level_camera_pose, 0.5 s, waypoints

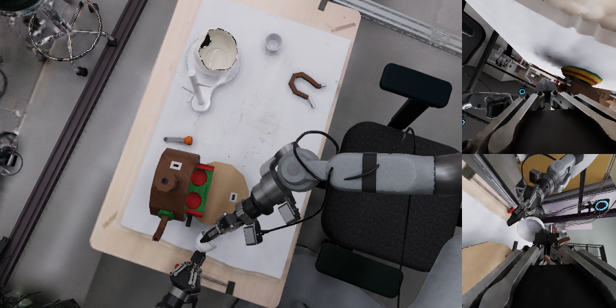R -61 853 -97, -75 41 -52, -45 -89 -5, 5. L -65 954 -126, 48 28 83, -81 51 30, 0. Camera 1037, 1 99 13, 100 -1 0
R485713226425541448455411495005 L484738219548528583419551530000

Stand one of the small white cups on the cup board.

R485713228433549444460413471000 L487744223543537582410528534000
